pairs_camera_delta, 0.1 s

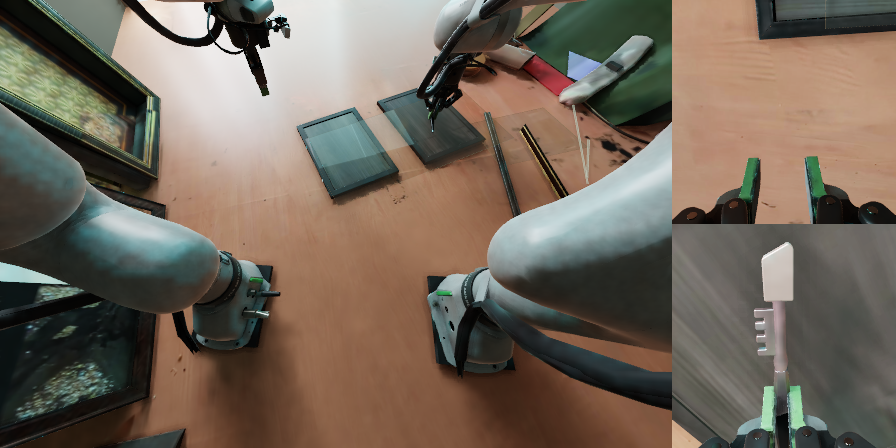R 355 -401 762, 0 52 85, 99 10 -6, 12. L -221 -415 632, 4 41 91, 37 84 -40, 34. Camera 600, -3 -41 -91

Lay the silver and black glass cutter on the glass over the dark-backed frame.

R: position x=+7 y=+4 z=+17 rotation rx=-0.9 ry=+0.5 rz=-1.3 grip=-12 | L: position x=+0 y=+0 z=+0
